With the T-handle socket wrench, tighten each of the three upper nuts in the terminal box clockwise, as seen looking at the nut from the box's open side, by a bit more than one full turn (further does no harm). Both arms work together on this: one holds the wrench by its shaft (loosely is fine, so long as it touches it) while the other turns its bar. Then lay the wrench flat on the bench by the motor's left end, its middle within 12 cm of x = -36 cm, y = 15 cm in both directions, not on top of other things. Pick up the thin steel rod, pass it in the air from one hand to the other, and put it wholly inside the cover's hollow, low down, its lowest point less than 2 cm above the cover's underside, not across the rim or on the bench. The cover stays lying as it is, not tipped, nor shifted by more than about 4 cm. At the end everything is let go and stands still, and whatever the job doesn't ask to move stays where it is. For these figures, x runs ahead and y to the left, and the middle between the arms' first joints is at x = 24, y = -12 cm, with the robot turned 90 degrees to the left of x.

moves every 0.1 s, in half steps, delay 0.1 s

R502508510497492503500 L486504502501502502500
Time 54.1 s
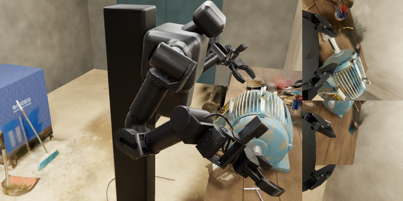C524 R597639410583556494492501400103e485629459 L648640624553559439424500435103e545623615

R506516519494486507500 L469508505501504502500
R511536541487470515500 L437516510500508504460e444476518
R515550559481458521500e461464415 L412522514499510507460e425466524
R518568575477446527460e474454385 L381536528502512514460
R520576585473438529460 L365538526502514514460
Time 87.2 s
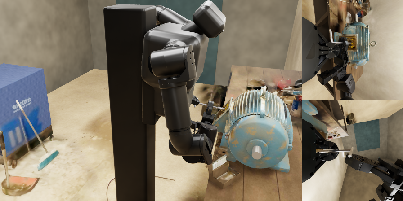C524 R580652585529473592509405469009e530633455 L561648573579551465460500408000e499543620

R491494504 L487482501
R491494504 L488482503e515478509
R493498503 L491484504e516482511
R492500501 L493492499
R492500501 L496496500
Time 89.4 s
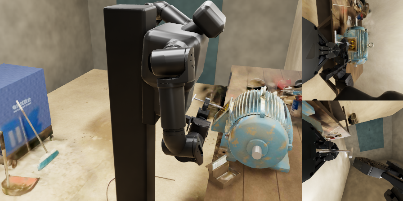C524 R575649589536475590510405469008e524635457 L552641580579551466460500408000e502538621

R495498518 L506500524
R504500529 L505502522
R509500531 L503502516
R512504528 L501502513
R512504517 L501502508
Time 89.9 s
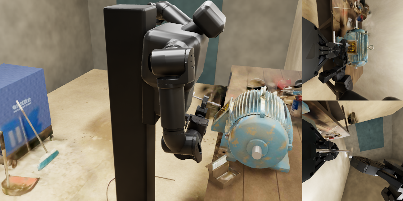C524 R576648595536475590510405469008e524635460 L553641585579551466460500408000e505538624

R512504508
R508504503
R506502499
R504500500
R504502500
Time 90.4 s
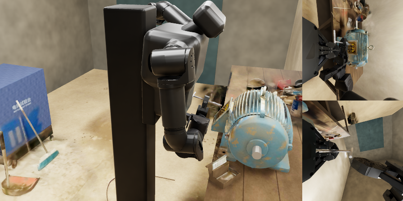C524 R577649596536475590510405469008e526635462 L553641585579551465460500408000e505538625

R504502498
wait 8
R504502498
R506502498
R512502497 L502500499
R514504496 L504500498
R515504495 L507500497
R514504498 L507500495
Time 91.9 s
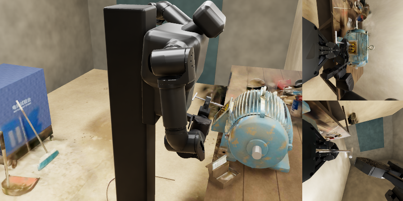C524 R580650595536475590510405469008e527635462 L554642585578552466460500408000e506538625

R513506499 L507498495
R511506500 L506498498
R511508500 L506500498
R513508499 L506500498
R510510498495502498492 L507500497
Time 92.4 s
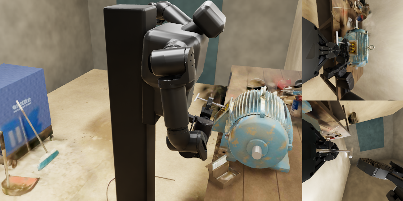C524 R582650594535474590510406469008e528635463 L555642585578552466460500408000e506538625

R510510498494504496492 L507500497
R510510498495506493492 L507500495
R510512498494508492492 L507498495
R511512500494510492492 L507498497
R511510500494510492492 L507500497
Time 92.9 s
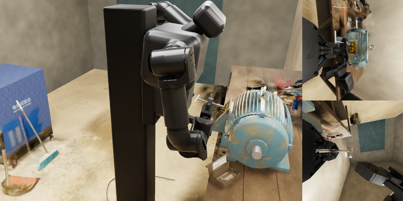C524 R582652595537476590503404473008e528635463 L556642584578552466460500408000e506538625

R511510500496508491492 L507500497
R509510500496508491492 L507498497
R508506499496506495492 L507498497
R507504497 L506500498
R507500495500498504492 L507500497
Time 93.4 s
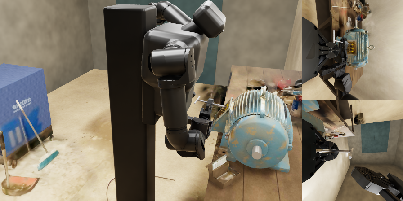C524 R583653595539476589497403475008e527635464 L557642584578552466460500408000e507538626

R508496492504496509492 L509500496
R507494491505494511492 L514500492
R507492491506494513492 L517502493
R507494491505496511492 L520502491
R508496492501496508492 L520502491
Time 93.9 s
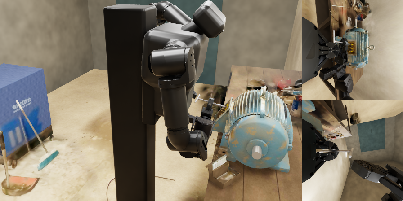C524 R583651594536475590508405470008e529635463 L560643583578552466460500408000e507538626

R507498495 L520500491
R506500498 L520500491
L517500493
R503500501 L513498494
L507498495
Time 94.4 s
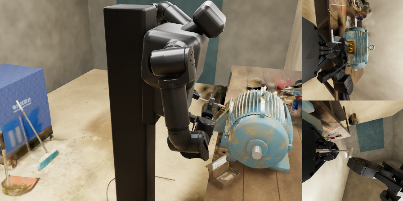C524 R584651593535476590510405471008e529634462 L563644582578552466460500408000e508539627

L503498497
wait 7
R502500499500500500509 L504502498500500500509
R502502499 L506504499
R500502500501500497500 L499520494
L492536486
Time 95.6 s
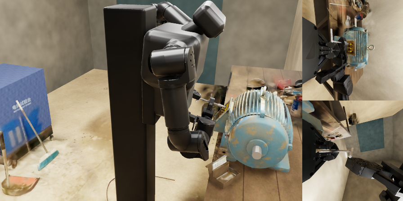C524 R584651593535475590510405470008e529634462 L563645581578551465460500408000e507542628

R500502500 L486560493
R500500500 L483578505
R499498498 L494578535
L504568559
R497500497 L519542574e518536521
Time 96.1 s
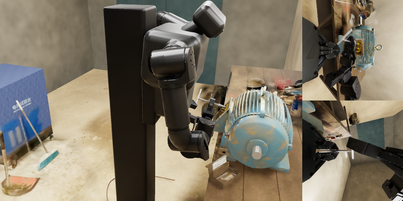C524 R584651593536475590509405470008e530634462 L560661586578552466460499408000e506553629

R496500495 L529518581e527516523
R495502493 L537482580
R492504492 L540458572
R492504492 L534432544
R492506492 L528418520
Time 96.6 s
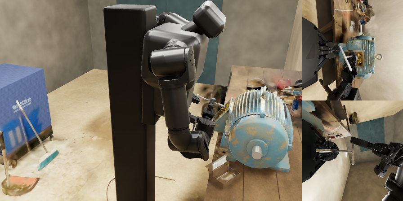C524 R584650592536474590509405469009e530634462 L569656604579551466460500408000e513551634

R494508496 L517412488
R494510496497498499509 L507414466e503408472
R493514499 L494430437e476424456
R494516501 L486448423
R494510502 L477484423
